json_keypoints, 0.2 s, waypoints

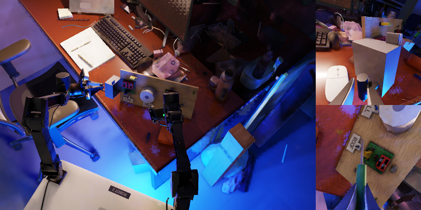R 451 -99 173, 62 18 -76, 59 52 61, 15. L 458 288 126, 62 -77 -18, -72 -64 27, 20. Camera -153 -269 1244, 47 19 -86, 37 -93 0
{"right": {"points": [376.2, -121.4, 264.1, 440.9, -108.4, 162.4, 461.3, -90.2, 183.6]}, "left": {"points": [383.9, 379.9, 147.2, 443.3, 274.9, 131.5, 472.4, 300.8, 120.5]}}

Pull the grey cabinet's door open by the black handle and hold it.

{"right": {"points": [384.2, -131.0, 260.3, 449.2, -118.8, 159.7, 459.4, -105.0, 169.9]}, "left": {"points": [384.1, 379.5, 148.2, 443.8, 274.9, 132.0, 472.1, 300.1, 121.1]}}
